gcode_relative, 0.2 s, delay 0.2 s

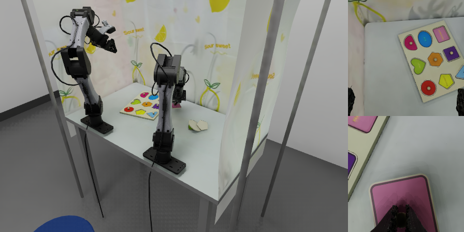R 376 -12 62, 34 37 -87, 63 -78 -8, 10. L 217 307 357, 65 -7 -76, -10 -99 0, 94. Camera -633 -763 787, 67 51 -54, 60 -80 0

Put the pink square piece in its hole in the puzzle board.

T1 G91 G1 X6.3 Y21.2 Z-0.6 A0.1 B1.1 C-4.6 S0.0
T2 G91 G1 X0.0 Y0.0 Z0.0 A0.0 B0.0 C0.0 S94.0
